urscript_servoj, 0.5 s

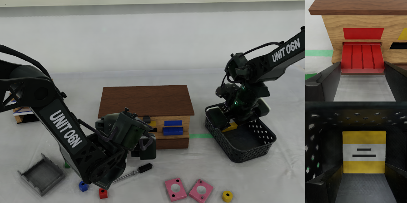R joints 9 130 79 -26 -1 -7, 435 -241 21, 22 7 -97, 29 -96 0, 57. L joints -48 119 41 33 -38 -30, 351 94 65, 83 0 -55, 0 -100 0, 55. Camera -105 30 561, 78 -4 -62, -5 -100 0
servoj([0.1564, 2.2663, 1.3763, -0.4539, -0.0187, -0.1162]) # right
rq_move(79) # right
servoj([-0.8306, 2.0784, 0.7209, 0.5806, -0.6707, -0.5295]) # left
rq_move(87) # left

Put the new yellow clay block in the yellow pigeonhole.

servoj([0.1563, 2.2647, 1.3720, -0.4489, -0.0187, -0.1162]) # right
rq_move(121) # right
servoj([-0.7807, 2.1193, 0.7862, 0.5875, -0.6409, -0.4779]) # left
rq_move(122) # left
